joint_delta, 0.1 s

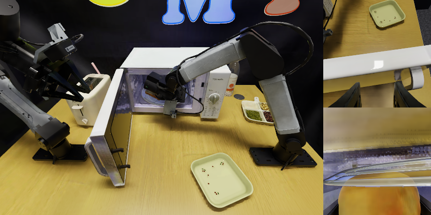R joints 69 124 90 -39 55 -110, 290 -25 90, 82 -13 -56, 17 99 1, 66. L joints -112 41 69 -72 -16 -15, -27 216 297, -1 -74 -67, -100 2 0, 35. Camera -326 6 483, 79 4 -61, 4 -100 -2

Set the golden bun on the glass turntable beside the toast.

R500501500500500500524 L500500500500500500501
